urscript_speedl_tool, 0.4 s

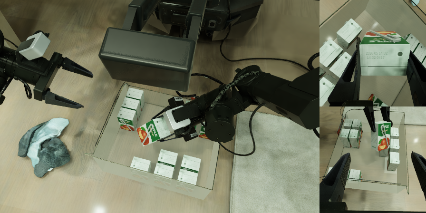R -175 447 316, 91 38 -17, -18 -1 -98, 80. L 0 563 273, -77 63 -9, -38 -34 86, 50. Camera 768, 0 86 52, 100 0 0

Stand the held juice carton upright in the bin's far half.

speedl(in_tool([-0.001, -0.001, -0.003, -0.01, 0.01, 0.00]), a=5) # right
rq_move(54) # right
speedl(in_tool([-0.017, -0.011, 0.074, 1.04, -0.57, -0.82]), a=5) # left
rq_move(166) # left
